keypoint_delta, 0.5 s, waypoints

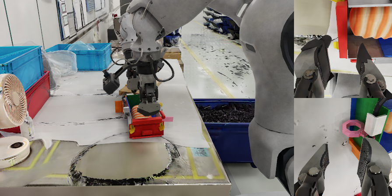R -47 335 908, 8 87 -48, 17 -48 -86, 38. L 1 305 665, 1 100 3, -18 -3 98, 29. Camera 400, 0 38 93, 100 0 0

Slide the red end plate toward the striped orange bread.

R501511499501497498500502505 L499499499498501502499501493
